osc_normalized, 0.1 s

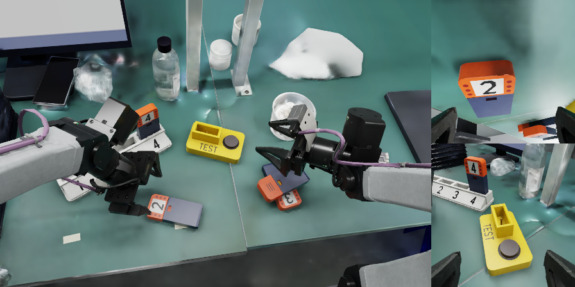R 332 -217 130, 57 77 -28, 80 -59 1, 66. L 270 39 59, -8 -46 -88, 93 -35 10, 78. Camera -1 -1 707, 49 -15 -86, -16 -98 8

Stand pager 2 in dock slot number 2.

[0.000, 0.003, -0.001, 0.000, 0.000, 0.000, -0.46, -0.002, -0.001, -0.005, 0.000, 0.000, 0.000, -0.75]
